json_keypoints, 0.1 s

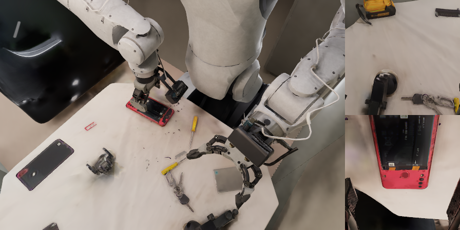R 208 -85 69, 0 0 -100, 99 15 0, 100. L 358 246 239, 95 -14 -27, -15 -99 0, 120. Camera 500 274 717, -39 -34 -86, -65 76 -1
{"right": {"points": [208.3, -84.8, 189.5, 149.2, -94.1, 69.5, 267.4, -76.0, 69.4]}, "left": {"points": [243.7, 262.8, 271.2, 347.8, 176.6, 238.8, 368.4, 315.3, 239.3]}}

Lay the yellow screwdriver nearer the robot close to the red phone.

{"right": {"points": [207.4, -85.2, 190.2, 147.9, -94.8, 70.2, 266.7, -76.5, 70.1]}}
